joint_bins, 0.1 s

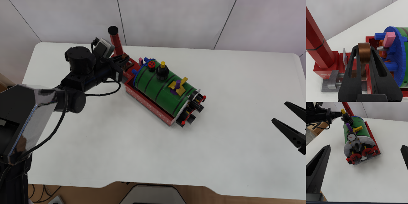R joints -23 94 -21 -54 68 8, 316 -301 279, 71 70 -11, 61 -68 -41, 97. L joints -15 136 -71 -44 -23 7, 540 122 169, 74 -59 -34, -62 -78 0, 14. Camera 146 11 729, 39 1 -92, 4 -100 0

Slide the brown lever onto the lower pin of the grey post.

128 128 128 128 128 128 254 129 129 126 130 127 128 0
